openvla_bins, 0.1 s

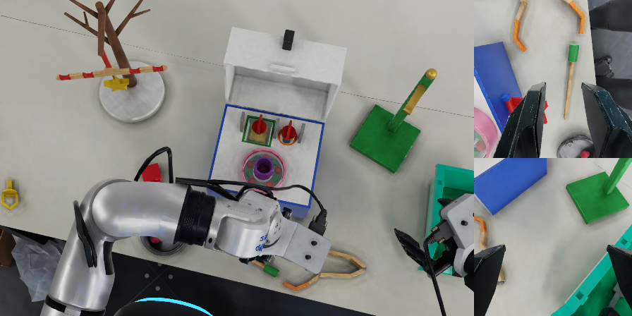R 276 91 818, -43 -42 80, 84 -51 19, 81. L 53 134 830, 18 37 91, -43 86 -27, 29. Camera 946, 0 -31 -95

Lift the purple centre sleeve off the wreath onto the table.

128 128 128 128 128 128 254 127 119 122 121 139 121 114
